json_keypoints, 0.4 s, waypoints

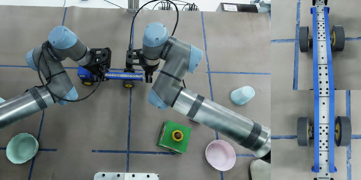R 543 -82 54, 0 0 -100, 100 -2 0, 22. L 549 115 42, 0 -34 -94, -100 1 -1, 33. Camera 195 -22 807, 35 0 -94, 2 -100 1
{"right": {"points": [543.7, -81.8, 173.8, 522.7, -81.4, 53.8, 564.2, -82.3, 53.7]}, "left": {"points": [548.2, 156.4, 155.0, 522.0, 115.4, 42.1, 575.3, 114.7, 42.6]}}

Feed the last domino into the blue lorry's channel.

{"right": {"points": [543.6, -77.1, 173.7, 533.4, -76.8, 53.7, 553.6, -77.2, 53.7]}, "left": {"points": [548.3, 156.5, 155.0, 538.7, 115.4, 42.2, 558.8, 115.1, 42.4]}}
